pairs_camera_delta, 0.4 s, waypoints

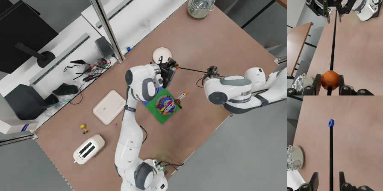R 434 -158 792, 30 -49 81, -22 80 56, 34. L 199 -181 735, 78 -28 56, -20 74 64, 28. Camera 1181, 0 -14 -99

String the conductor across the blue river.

R: position x=+3 y=+5 z=+1 rotation rx=-1.7 ry=+0.4 rz=+0.4 | L: position x=+0 y=+0 z=+0 grip=-28
